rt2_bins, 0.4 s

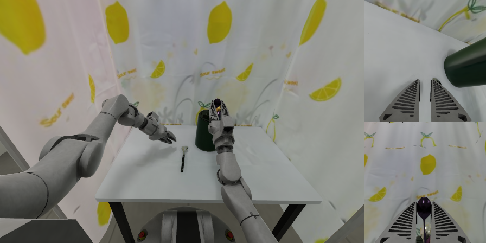R 424 -145 309, 91 -1 42, -1 -100 -1, 35. L 456 81 56, 40 -53 -74, -15 -84 52, 27. Base. Camera -238 25 591, 86 0 -50, 0 -100 0

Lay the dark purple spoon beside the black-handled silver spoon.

0 116 134 171 128 128 129 202 164 155 144 145 112 150 194 128 128 128
